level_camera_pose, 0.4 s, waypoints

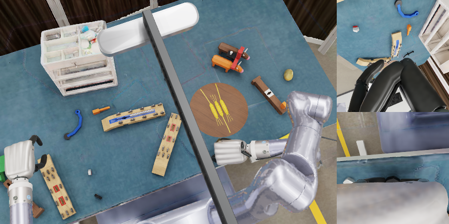R 189 1247 313, -3 99 12, -96 1 -27, 25, tips -13 97 112, -31 115 141, -31 74 86, -43 74 67, -58 71 57. L -378 1056 275, 51 73 46, -29 -35 89, 28, tips 20 95 117, 44 115 141, 34 77 77, 47 83 63, 62 81 51. Camera 1262, 0 94 35, 100 0 0
R547812328497599512404501473025t500500500i500500500m500500500r500500500l500500500 L406764319551573546471465589028t500500500i500500500m500500500r500500500l500500500

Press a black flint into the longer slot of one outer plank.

R537802329497598520405504468000 L406764319551573546471465589033t499501499i500499500
